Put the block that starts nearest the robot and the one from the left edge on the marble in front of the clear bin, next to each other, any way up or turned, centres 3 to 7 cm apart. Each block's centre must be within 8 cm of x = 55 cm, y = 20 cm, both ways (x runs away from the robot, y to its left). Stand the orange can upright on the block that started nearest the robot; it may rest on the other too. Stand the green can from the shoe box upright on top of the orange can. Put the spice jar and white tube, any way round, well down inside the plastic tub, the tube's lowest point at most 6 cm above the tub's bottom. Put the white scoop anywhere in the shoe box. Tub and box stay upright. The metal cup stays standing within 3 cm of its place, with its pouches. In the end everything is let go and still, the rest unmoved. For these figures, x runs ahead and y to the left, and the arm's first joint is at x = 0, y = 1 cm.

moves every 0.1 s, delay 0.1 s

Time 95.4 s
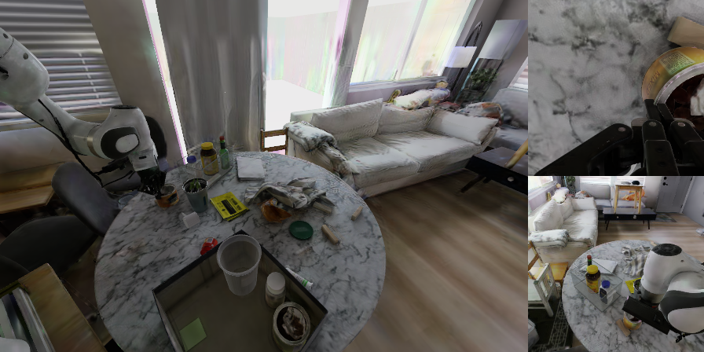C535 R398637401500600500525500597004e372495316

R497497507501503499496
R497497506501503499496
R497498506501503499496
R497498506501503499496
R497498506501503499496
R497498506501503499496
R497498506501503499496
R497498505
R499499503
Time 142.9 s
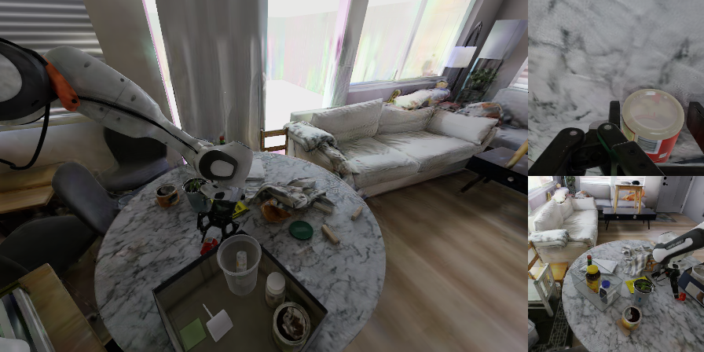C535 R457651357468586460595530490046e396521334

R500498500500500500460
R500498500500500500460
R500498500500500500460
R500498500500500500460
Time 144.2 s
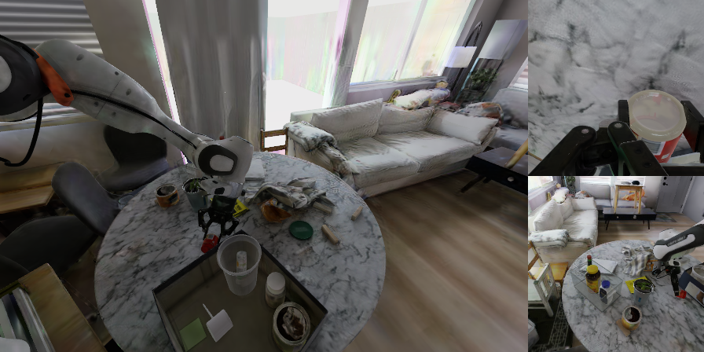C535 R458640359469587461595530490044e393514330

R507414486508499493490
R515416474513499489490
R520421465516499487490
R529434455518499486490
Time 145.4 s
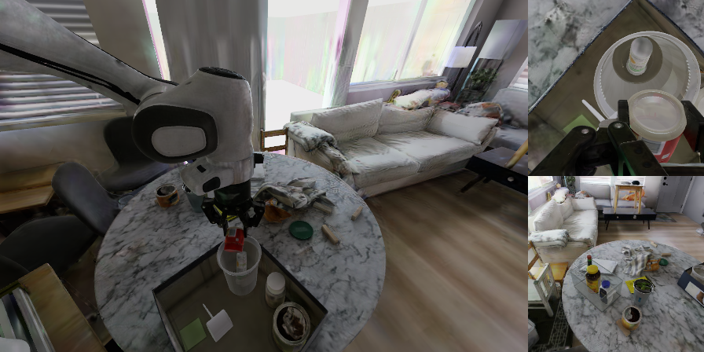C535 R485606330500600501600500493044e384488292

R505516502499496499490
R507507502499497499490
R508502502500497499490
R508500502500497499490
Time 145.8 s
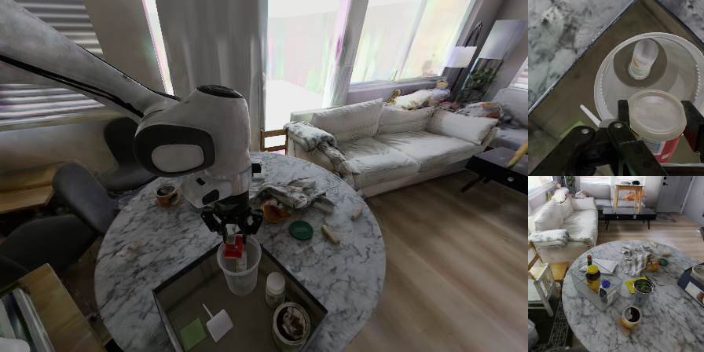C535 R484609330500600500600500494044e385488293

R508500501500497499490
R508500501500497499490
R508500501500497499490
R507500501500497499490
R507500501500497499490
R507500501500497499490
R507500500500497499490
R507500500500497499490
R506500500
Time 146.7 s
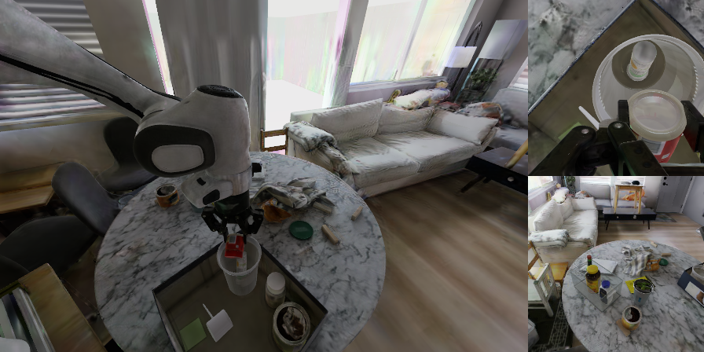C535 R485609331500600501600500494044e385489293

R506501500
R506501500
R506501500
R506501500
R506501500
R505501499
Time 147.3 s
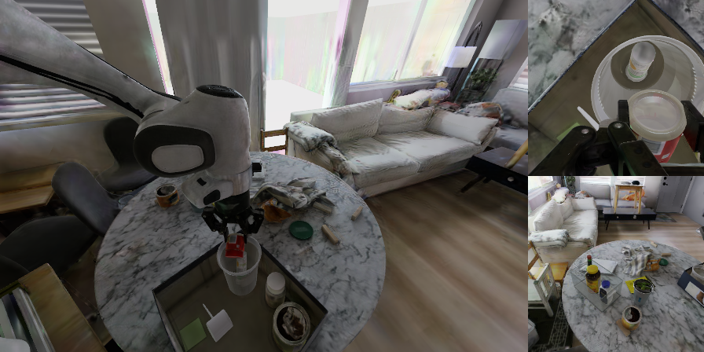C535 R485609331501600501600499495044e385489293

R505500500
R504499500
R504499501
R503499501
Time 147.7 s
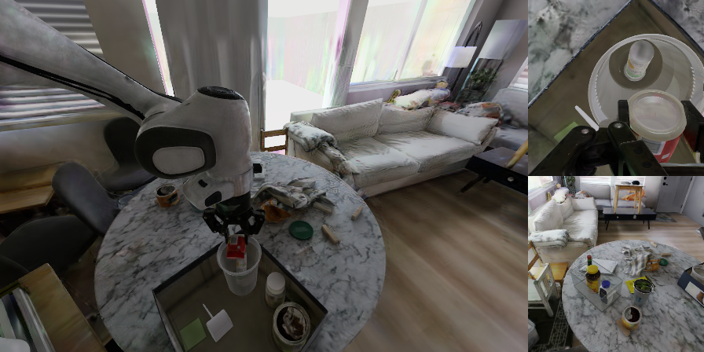C535 R486609330501600501600499496044e385489294

R503499501
R503505499503500500490
R503511498506500500490
R502519497512500500490
R500526497517500499490
R498527498519500499490
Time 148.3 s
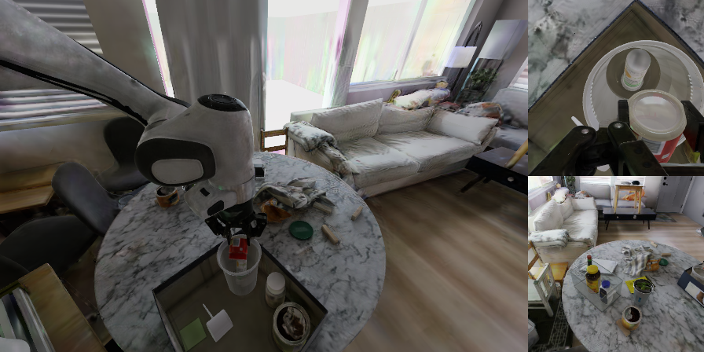C535 R487613331501599512600500496044e387489294

R497526499518500499490
R497517500512499499490
R498514502508499499490
R498511504506499499490
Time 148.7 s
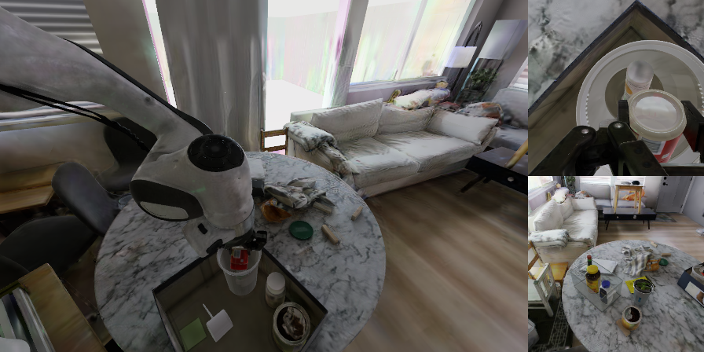C535 R487620330502596528600500495044e389491295

R497511505505499500490
R497511503504500500490
R498511502
R498511501
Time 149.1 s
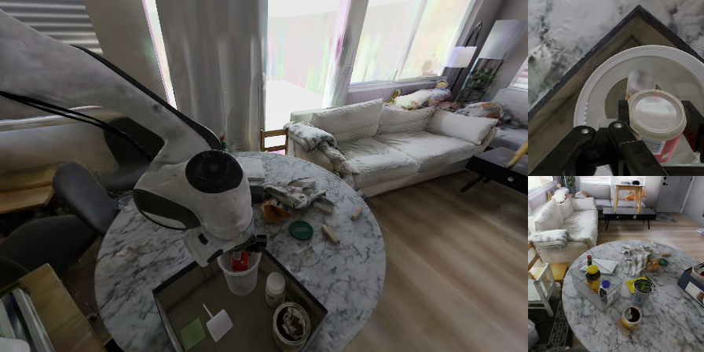C535 R487623332502595532600500495044e391492296

R498511501
R498509501
R498506501
R499503500
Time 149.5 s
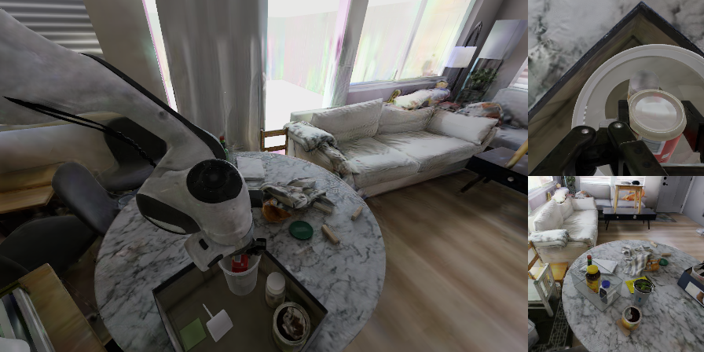C535 R486626332502595533600500495044e392493298

hold
hold
hold
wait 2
R499499501500499500514
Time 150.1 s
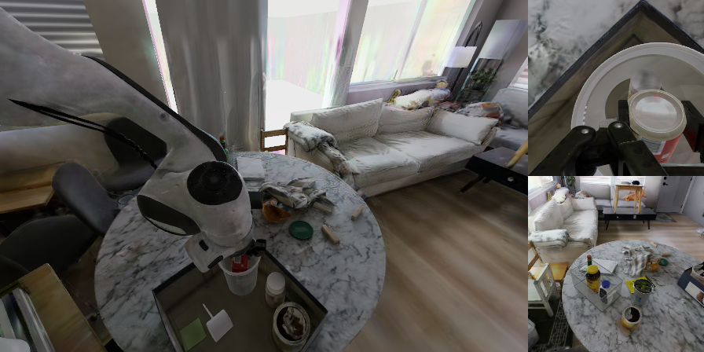C535 R486626332502595533600500495044e393493298

R499499501500499500510
R499499500500500500510
R500499500
hold
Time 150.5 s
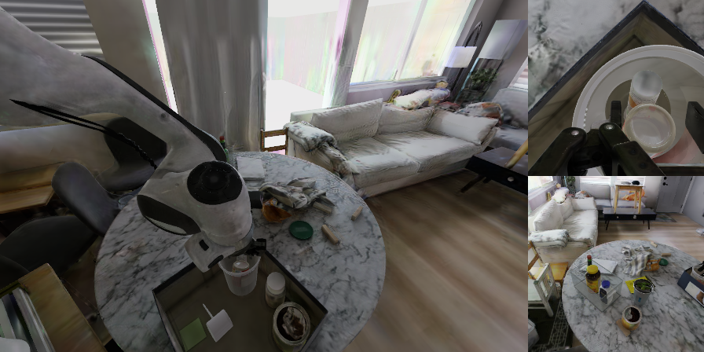C535 R486626332502595533600499496055e392493298

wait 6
R499488498
R499478497
R501463490499499500500
R502451485497498500500
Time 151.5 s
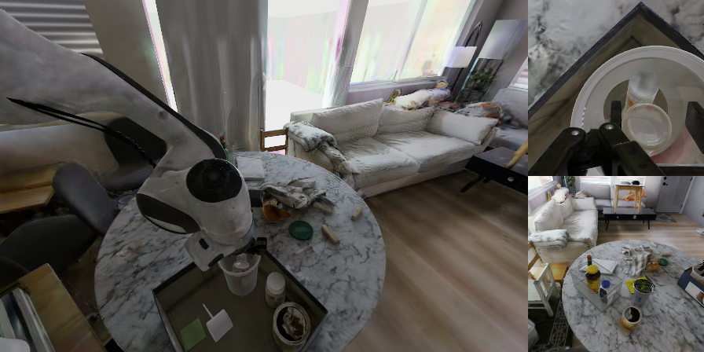C535 R488623331503595532600498496055e391492296

R510456467493494500481
R518465451489491500482
R527489439485489500485
R534509432482487501495
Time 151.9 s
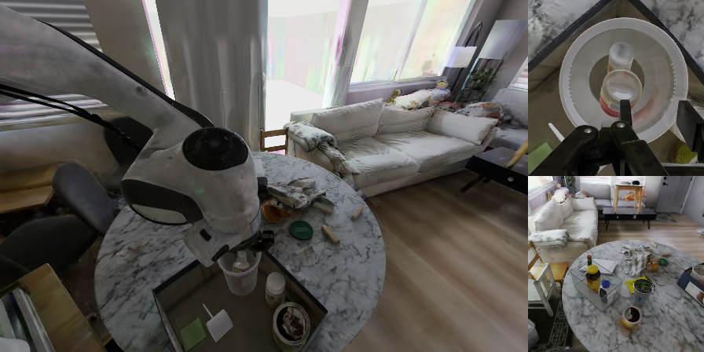C535 R493611320504597525600495504036e390490291

R537526432481485501500
R541537433479484502500
R535547446481486503500
R529552459483488503500
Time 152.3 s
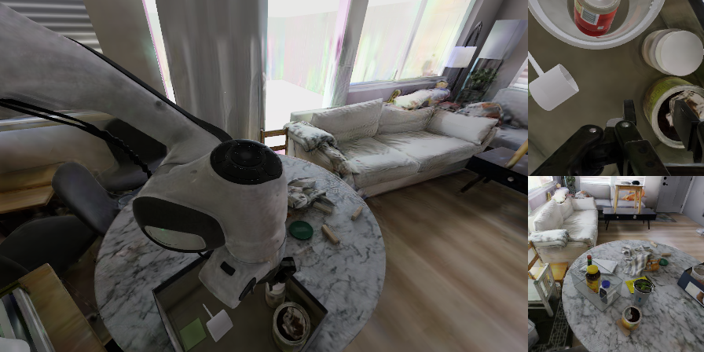C535 R504620299503600509598495518036e398495295

R519549476488491503500
R514543488492494502500
R510528496496496501500
R508514500498497500500
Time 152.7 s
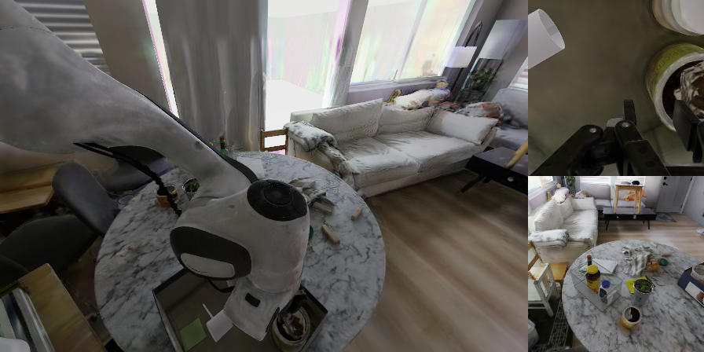C535 R506631295500600501597499523036e405501300

R507504500
R507499501
R506499501
R504499501
